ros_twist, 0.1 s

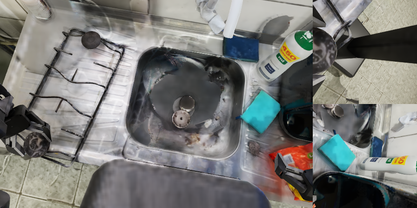R 251 -323 257, 77 23 -59, 27 -96 -3, 107. L 138 367 183, -53 -45 -72, -64 77 -1, 76. Camera 154 22 881, 23 4 -97, 18 -98 0

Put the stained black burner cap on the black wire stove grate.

right_twist: {linear: {x: 0.000, y: 0.000, z: 0.000}, angular: {x: 0.00, y: 0.00, z: 0.00}}
right_gripper: {position: 0.107}
left_twist: {linear: {x: 0.000, y: 0.000, z: -0.007}, angular: {x: 0.00, y: 0.00, z: 0.00}}
left_gripper: {position: 0.069}
